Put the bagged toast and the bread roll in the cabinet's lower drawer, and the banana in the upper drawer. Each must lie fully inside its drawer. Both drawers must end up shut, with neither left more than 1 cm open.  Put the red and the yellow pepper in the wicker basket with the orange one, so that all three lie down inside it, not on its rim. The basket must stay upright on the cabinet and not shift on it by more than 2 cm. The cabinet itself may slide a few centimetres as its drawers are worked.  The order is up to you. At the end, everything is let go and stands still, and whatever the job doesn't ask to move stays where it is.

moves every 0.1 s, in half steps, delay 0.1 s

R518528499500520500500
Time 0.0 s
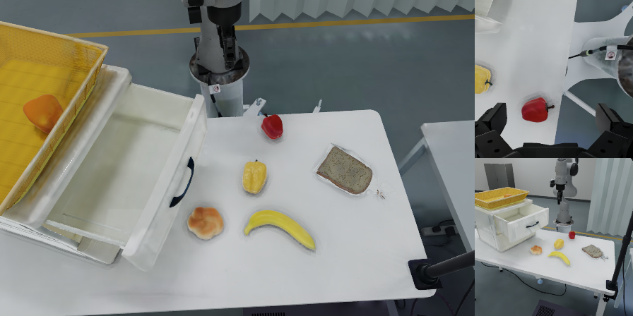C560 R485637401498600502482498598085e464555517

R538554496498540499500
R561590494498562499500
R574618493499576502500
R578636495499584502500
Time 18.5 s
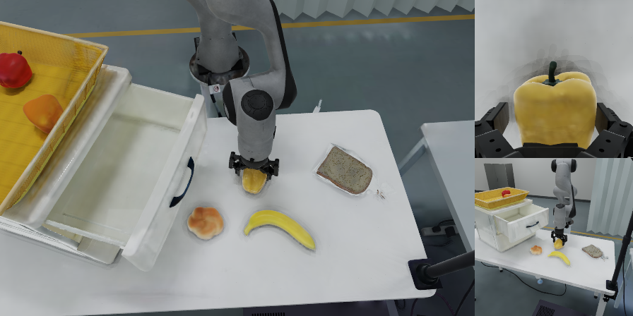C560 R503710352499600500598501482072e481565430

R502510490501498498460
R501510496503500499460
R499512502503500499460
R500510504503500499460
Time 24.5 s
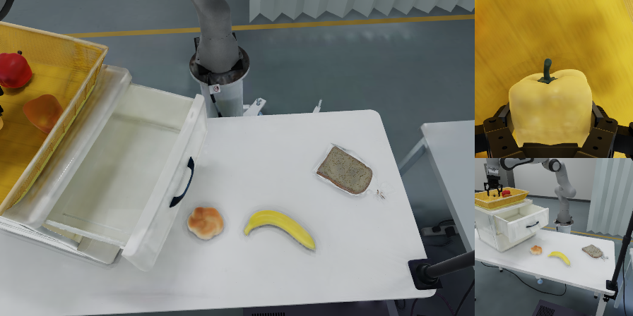C560 R364622337489599488432483429064e447562439

R502508516
R501494518496502499522
R503494519496502499522
R503494519496502499522
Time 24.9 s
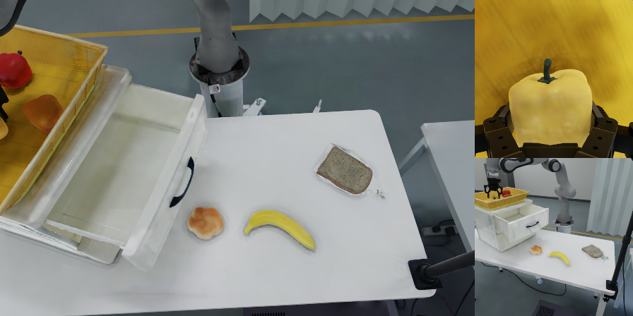C560 R364624337489599487432483429070e447563438

R505492519497502497515
R505492519497502497507
R507492516
R505494509
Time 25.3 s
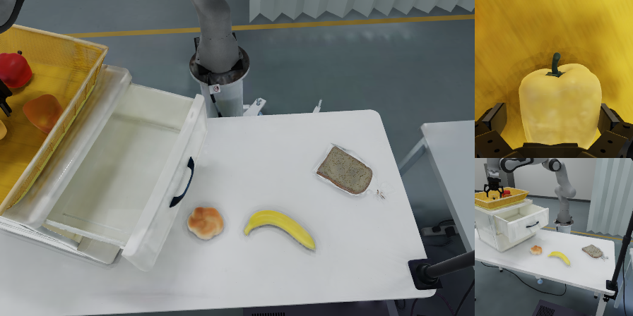C560 R364623339490598486431483430085e447561440

R505498504
hold
R499504497
R497504497
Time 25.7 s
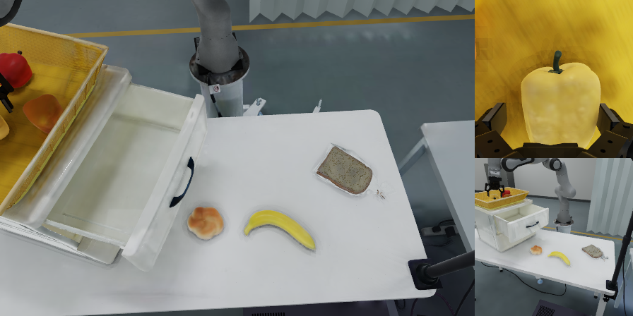C560 R365623340491598485431483429085e448560441

R494502498
R494500498
R494500498
R494500498
R494500498
R494500498
R494500498
R494500498
R494500498
R495500496
R497498497
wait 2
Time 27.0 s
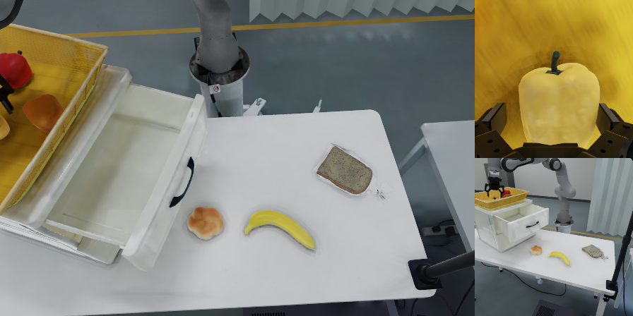C560 R365623339490598485431483430085e448561441

hold
hold
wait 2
R501468503
R501434503
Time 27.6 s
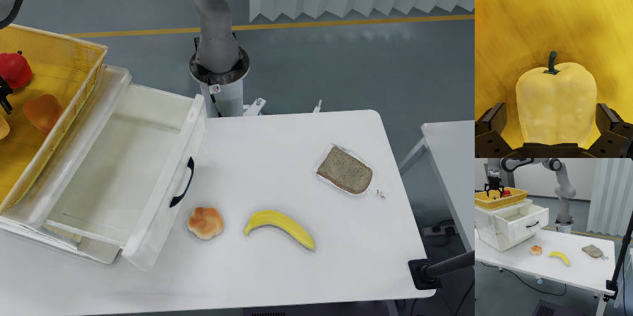C560 R364623339490598485431482430085e448561441

R526402500503498499500
R552384495
R601410489503494499500
R645442483505490498500
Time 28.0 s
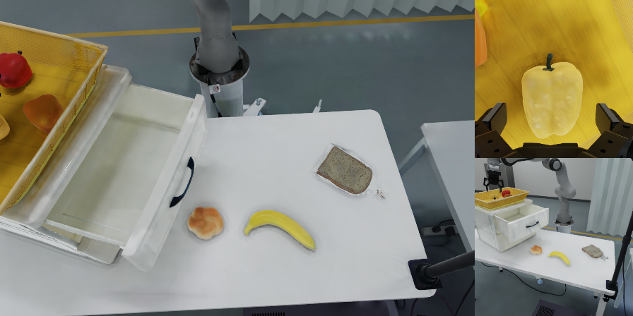C560 R369608338489598486432482429085e449560442

R675472482505486498479
R689492486506486496479
R692502495506486496483
R691504503506486496491
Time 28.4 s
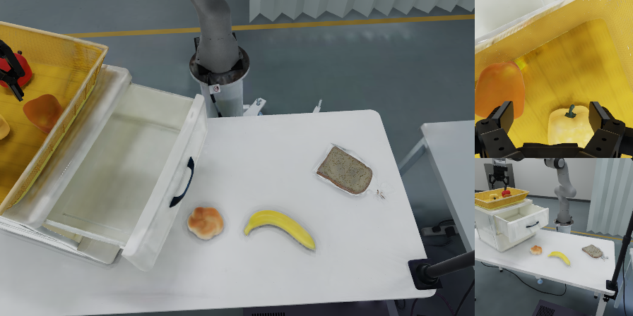C560 R394604331490599487436484425064e456557444

R688504509506486496500
R688506511506486496500
R685518512506486496500
R681532510506486496500
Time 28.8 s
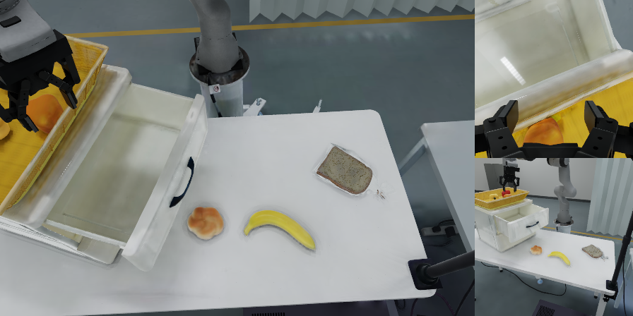C560 R421604328492599489441487420064e462554448

R673554509508486497500
R665570508508486497500
R653592506505486498500
R643606504503486499500
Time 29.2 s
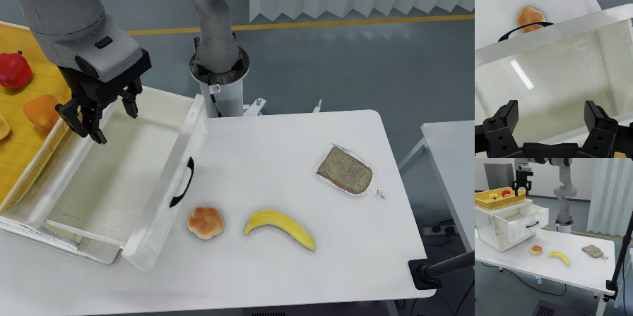C560 R446612326495600493447491416064e467553449

R632620504503486499500
R624630503503486499500
R620634501503486499500
R617636500503486499500
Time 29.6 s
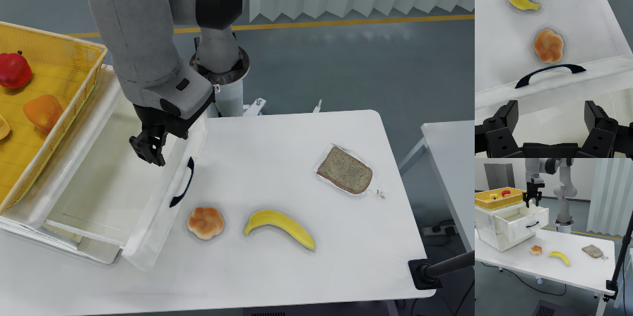C560 R466630324496600495452494412064e470554446

R617636498503486497500
R618636496503486497500
R619634494501486496500
R621634495501486498500
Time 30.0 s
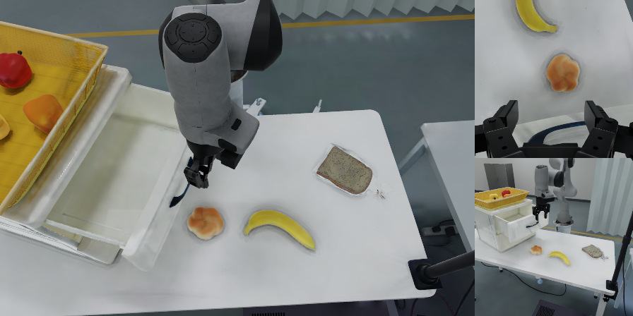C560 R483650322497600497458497409064e474558440

R621634495501486498500
R621634493501486498500
R620632490501486496500
R619632488501488496500
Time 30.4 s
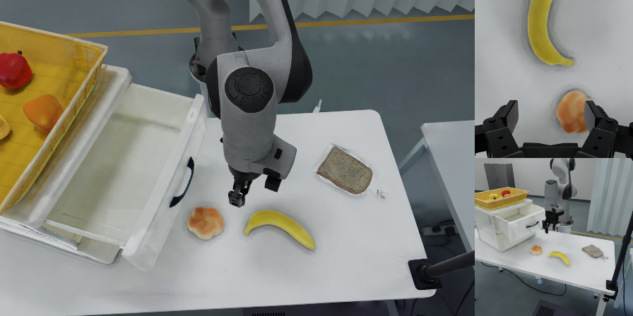C560 R501670321499600499465498407064e479564431

R610620484501488496500
R603610481501490498500
R570572481501492498500
R541538484
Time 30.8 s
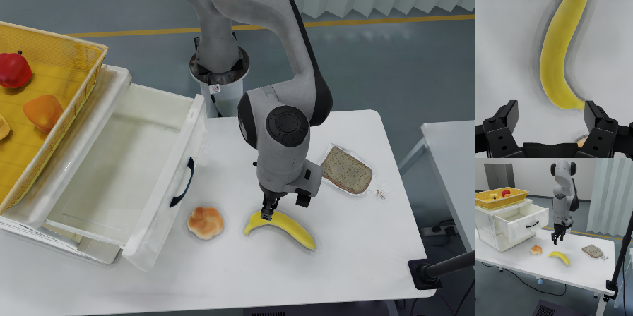C560 R516688321499600501470501405064e483572423

R519510486
R506494490
R507490494
R504494500
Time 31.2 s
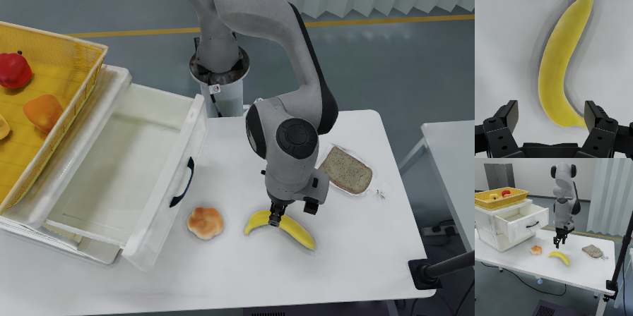C560 R518690319500600500470500405064e484575421

R506498502
R505500504
R502500505
R500500504
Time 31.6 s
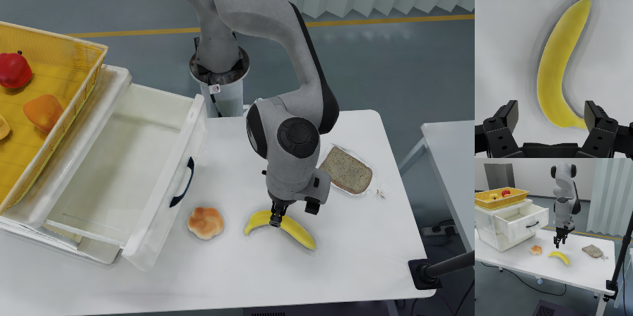C560 R519689319500600500471500404064e484575421

hold
hold
hold
R500500504
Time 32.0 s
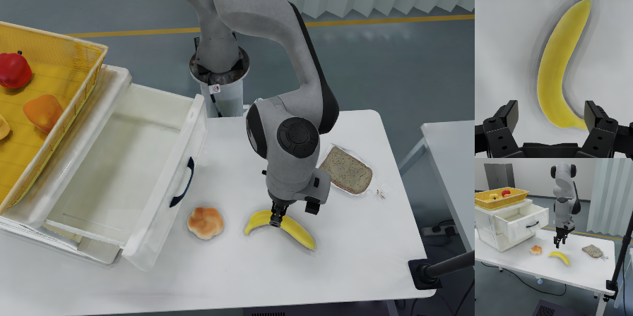C560 R519689319500600500471500404064e484575421

R500500504
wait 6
R499526502
R499556504
R499588504
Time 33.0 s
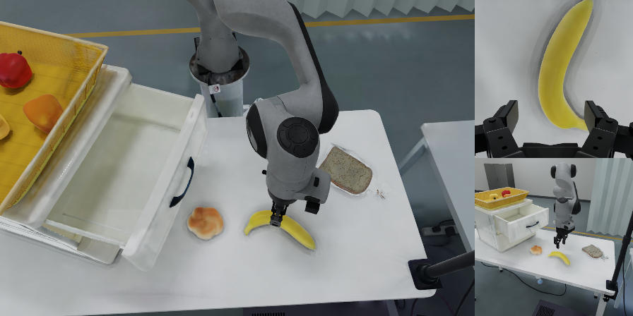C560 R518691320500600500471500404064e484576420

R498610499
R500608496
R501596492
R503578488
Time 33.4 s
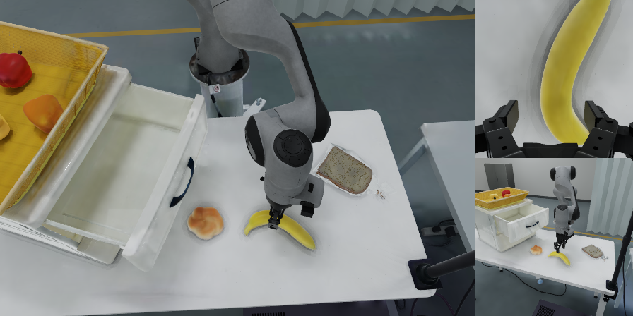C560 R518705321500600501472501404064e485580417

R503562486
R502540484
R503526482
R503514482
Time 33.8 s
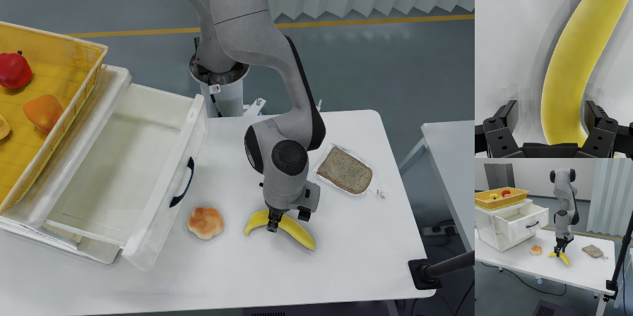C560 R518712322500600501472501404064e485583414

R503510482
R503510482498504499460
R503510482498504499460
R502510484500504500460
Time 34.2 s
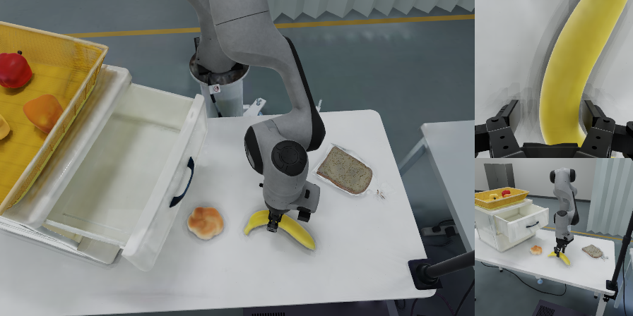C560 R518711321500600500471500404051e485584414

R503510488500502500460
R501508492500500500460
R501508498502500501463
R499508502502500501463
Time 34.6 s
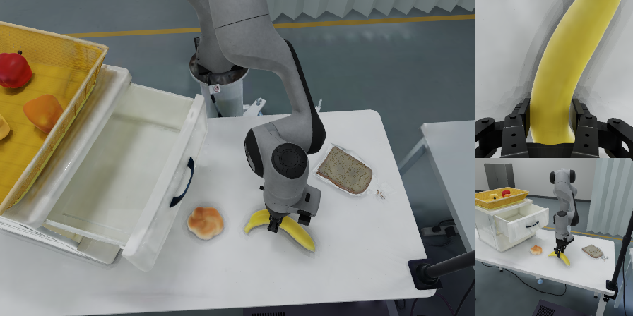C560 R518712319501600499470499405037e485585413

R500508504502500501463
R500508504
R500508506
R500508506
R500508506
R500508506
R500508506
R500508506
R500508506
R500508506
R500508504
R500508506
R500508506
R498468506502502501490
R495430507
R485380509502514501490
R474334511502526501490
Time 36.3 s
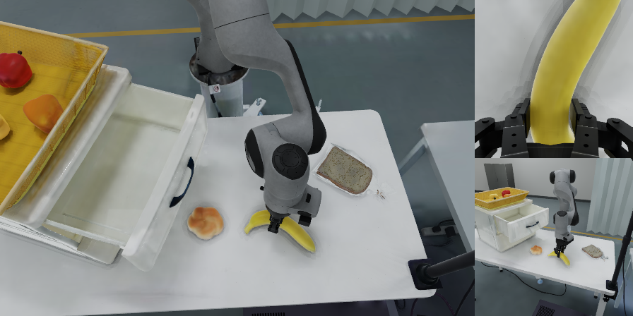C560 R518708318500600499468499405036e484582415

R460302518502540501490
R451290526503550499490
R449290536503556497490
R447298541503558497490
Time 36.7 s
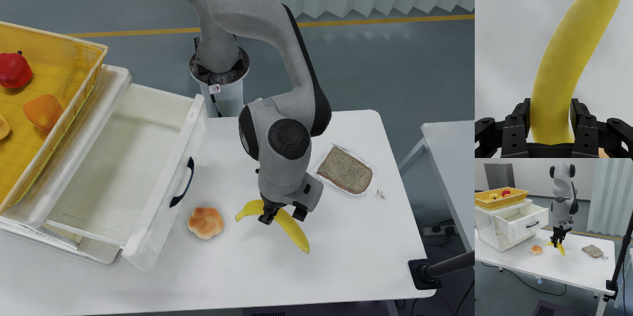C560 R512681316499600499448498415036e481572423

R448306544501560496490
R449310542501560496490
R444314542501562496490
R441316539501564496490
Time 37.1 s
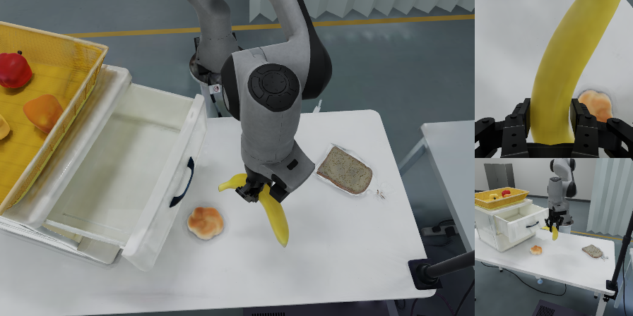C560 R503654319498600499425498434036e478563433

R419330541502568494490
R401344542502570494490
R374378546503572493490
R355408549503572493490
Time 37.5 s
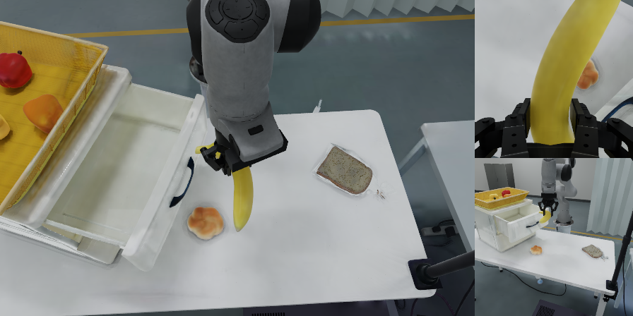C560 R488631322497600499407497465036e474557441

R343448553501570492490
R340476554501566492490
R341496559501564492490
R343506564501560492490
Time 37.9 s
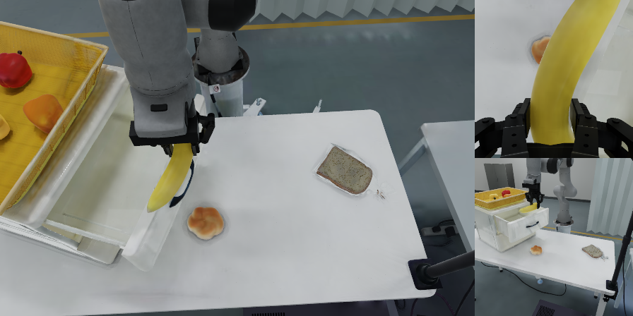C560 R460625325496600500400496499036e469555445

R368526559499552491490
R392544554497544492490
R438564542497528492490
R475576535497516492490
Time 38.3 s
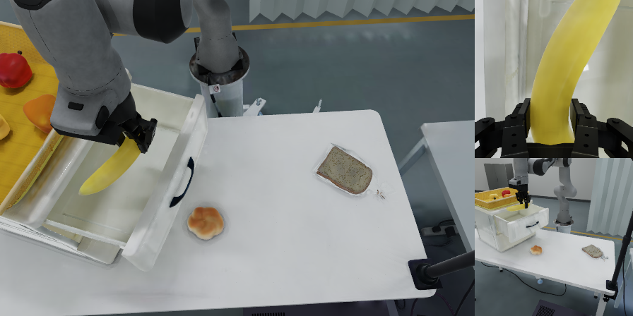C560 R437632330496600502403496523036e465555446

R497572529497506492490
R501566524495504491490
R503562520495502491490
R501560518495502491490
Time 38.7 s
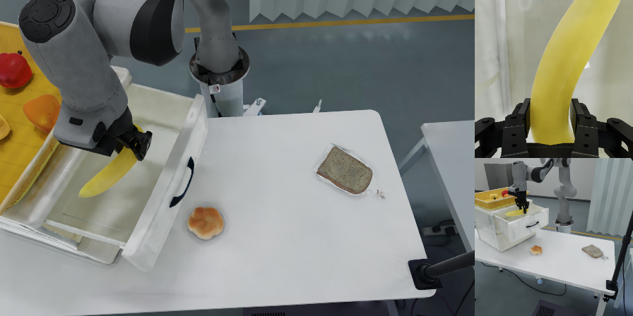C560 R435644332497600502403496526036e464555445

R504568517496500494490
R507574514496500494490
R509582515496500494490
R510588513496500494490
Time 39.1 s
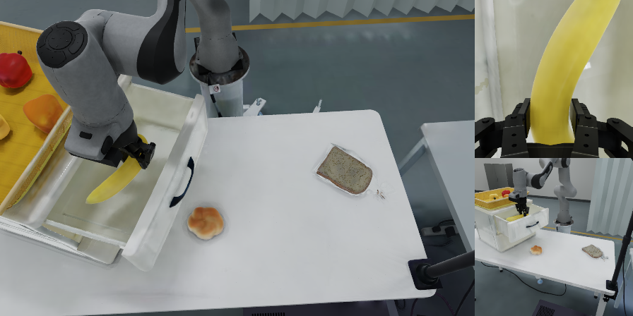C560 R434655333497600502404496526036e463557443

R510580513497500492490
R510570513497500492490
R511554511494500493490
R509544510494498493490
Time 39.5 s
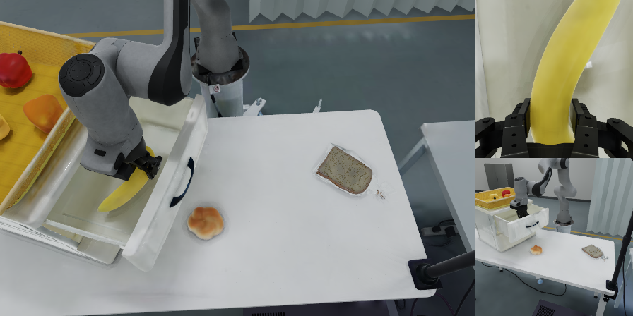C560 R434668333497600502404496527036e463559439

R508524512494498493490
R508508512496498494490
R509496510496498494518
R510496513496498494518
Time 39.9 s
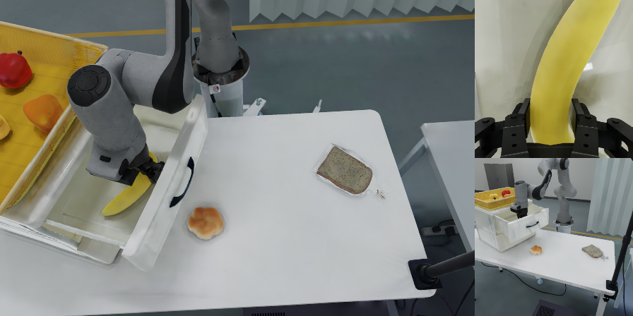C560 R434671333497600502404496527036e463560437

R510496513496498494518
R510496513496498494511
R508494512496498494500
R506490513
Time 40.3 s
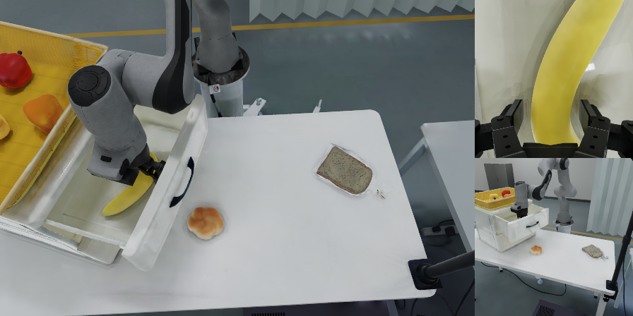C560 R435672333499600501404499527054e463559438

R502488512
R501490509
R500494504
hold
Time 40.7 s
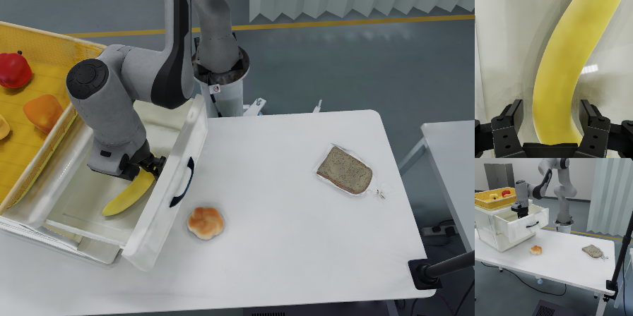C560 R435670335500600499403500526054e463558440

hold
R499504497
R500504496
R500504496
R500504496
R500504496
R500504496
R500504496
R500502496
R500502496
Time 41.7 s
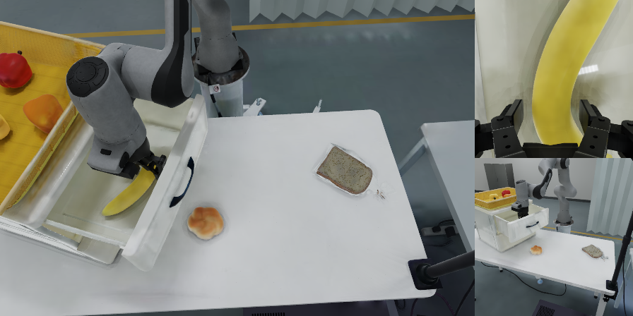C560 R435671335500600500403500526054e463558440

R500500496
R500498496
R500498496
R498498495
R499498497
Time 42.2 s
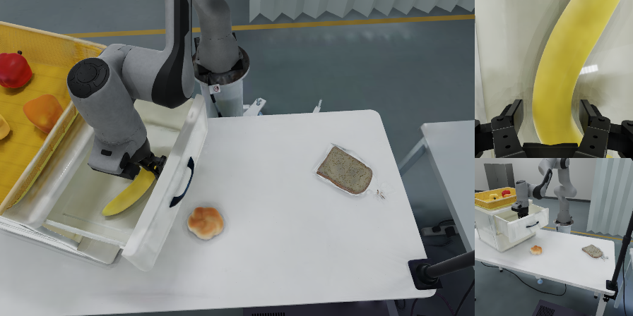C560 R435671335500600499403500526054e463558440

hold
hold
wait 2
R500466500
R500432500
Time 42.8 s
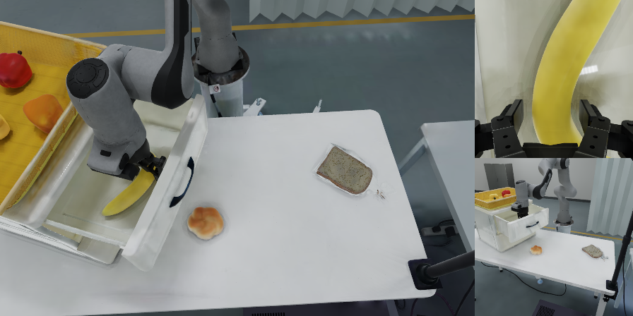C560 R435670334500600499403500526054e463558440

R501394503
R501368507
R502352512
R502350516
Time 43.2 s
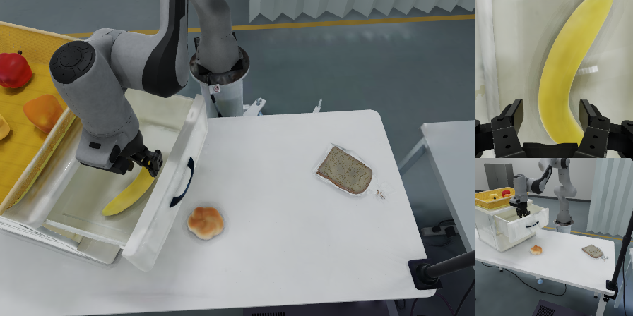C560 R435656332501600499403501526054e463556443

R511348515
R517350511503498503500
R536394502506472511460
R550438494509446516460
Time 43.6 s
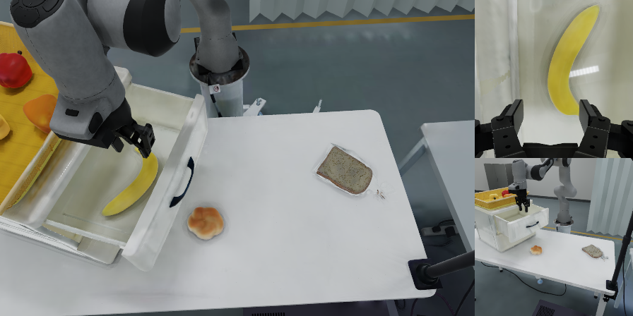C560 R438634332501600498403501522051e465554448

R563478489513424520460
R567500484515412521460
R562504480517408522467
R557504476519406523476
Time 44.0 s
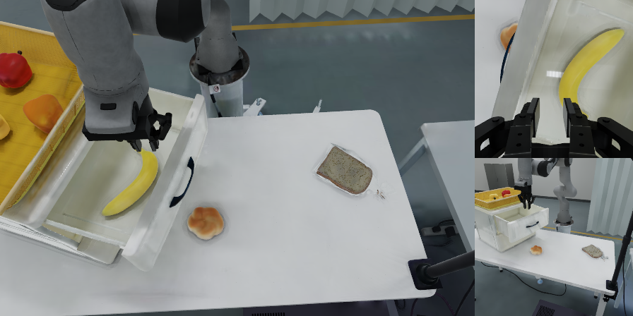C560 R450631329492600501402493481015e467554447

R553500476521408522485
R554500474522408520494
R554500474525408519500
R552502473527408519500
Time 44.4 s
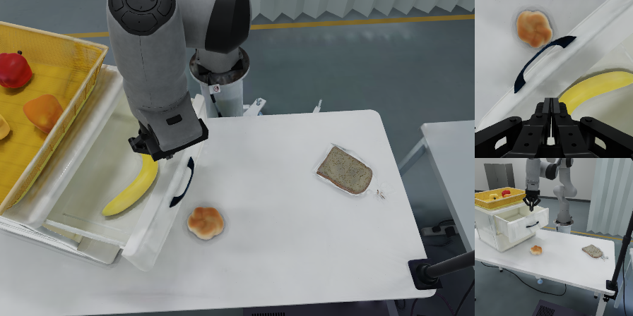C560 R460632326482598505423489437001e471557442

R552506472529408518500
R552508472531410519499
R536540476526426515499
R516570481523442513499
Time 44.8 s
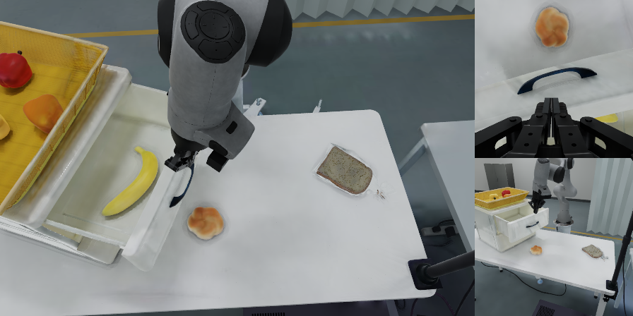C560 R470635322472596508459495409001e473560436

R478574495515464510499
R447568502508480507499
R426540511502490505499
R416514520499494504499
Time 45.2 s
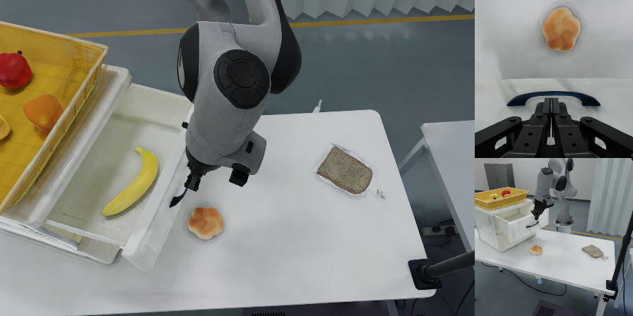C560 R468647321469594511472502404001e474563432

R415496524
R419486530497496503499
R423482536496496505499
R419482536496498505499
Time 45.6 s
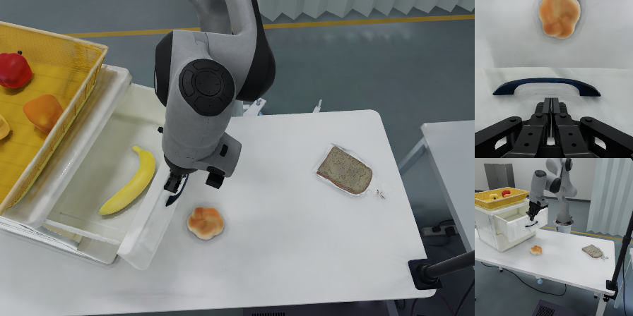C560 R458648322469595511473502404001e471562433

R413482538496498505499
R409482539498498506499
R409484539498498506499
R409484539498498506499
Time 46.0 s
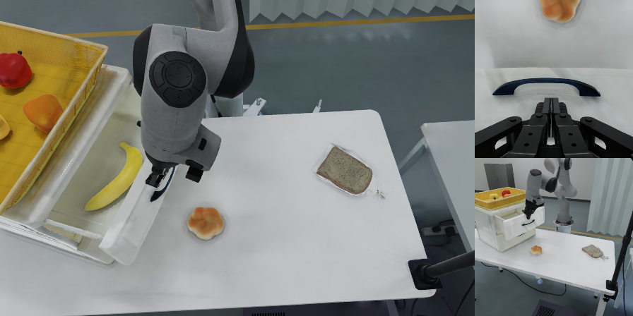C560 R448648325470595511472502404001e469561435

R410484537498496506499
R412484538498496506499
R412484538496496505499
R412486538496496505499
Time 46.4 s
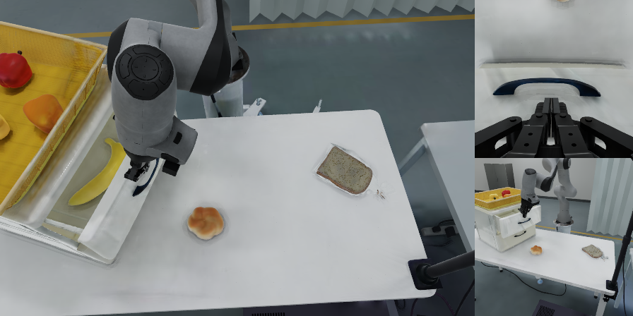C560 R438647328470595511473502404001e466559438

R415486535496498505499
R419486534498498506499
R429488532498498506499
R436488530498496506499
